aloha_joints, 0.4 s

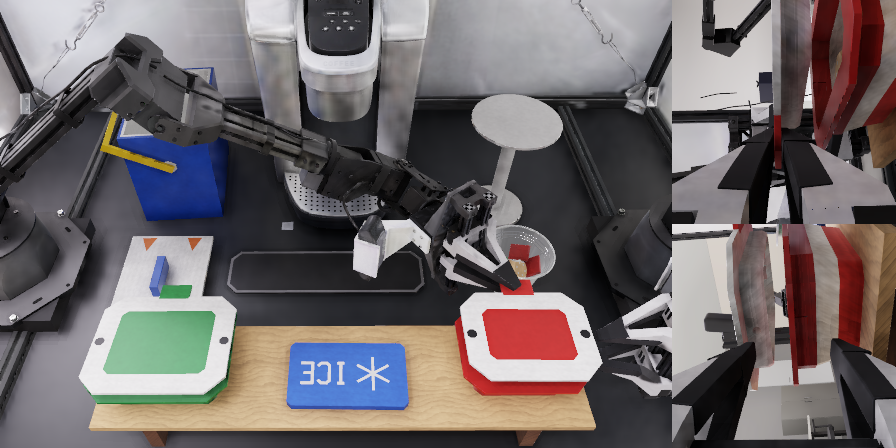R joints 95 16 65 -84 90 -96, -186 -278 129, 2 100 -3, -5 -3 -100, 41. L joints 5 52 -23 -105 64 -148, -114 -190 158, -82 -57 0, 0 0 -100, 3. Camera -497 0 668, 68 1 -74, 0 -100 -1
[0.080, 0.906, -0.406, -1.828, 1.116, -2.587, 0.05, 1.655, 0.277, 1.141, -1.462, 1.569, -1.667, 0.67]

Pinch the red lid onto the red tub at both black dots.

[0.080, 0.906, -0.406, -1.828, 1.117, -2.586, 0.00, 1.659, 0.268, 1.169, -1.482, 1.584, -1.666, 0.69]
